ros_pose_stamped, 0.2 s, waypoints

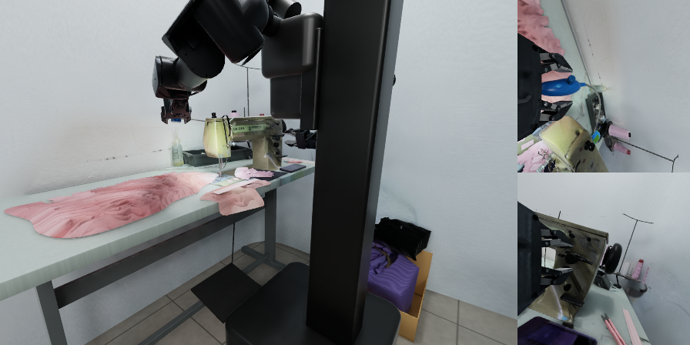R 146 -215 165, 100 -6 0, -2 -33 -94, 43. L 323 279 260, 79 -43 -44, -47 -88 0, 60. Camera -513 804 298, 61 -75 -25, -77 -64 0
right_pose: {position: {x: 0.1461, y: -0.2147, z: 0.1654}, orientation: {x: -0.566, y: 0.426, z: -0.587, w: 0.391}}
right_gripper: {position: 0.0434}
left_pose: {position: {x: 0.3234, y: 0.2787, z: 0.2598}, orientation: {x: 0.822, y: -0.207, z: 0.515, w: 0.130}}
left_gripper: {position: 0.0600}

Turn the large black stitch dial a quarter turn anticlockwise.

right_pose: {position: {x: 0.1475, y: -0.2157, z: 0.1661}, orientation: {x: -0.566, y: 0.426, z: -0.588, w: 0.391}}
right_gripper: {position: 0.0444}
left_pose: {position: {x: 0.3234, y: 0.2788, z: 0.2597}, orientation: {x: 0.822, y: -0.206, z: 0.515, w: 0.131}}
left_gripper: {position: 0.0596}
